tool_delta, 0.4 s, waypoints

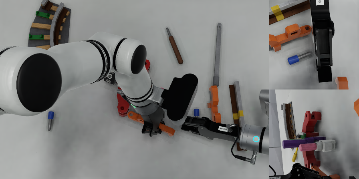R 124 741 189, -85 44 31, 41 90 -16, 35. L 61 750 186, 26 96 -13, -43 0 -90, 14. Camera 790, 0 93 35, 100 0 0

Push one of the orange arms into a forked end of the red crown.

R500500500500500500501 L491500498500500500486
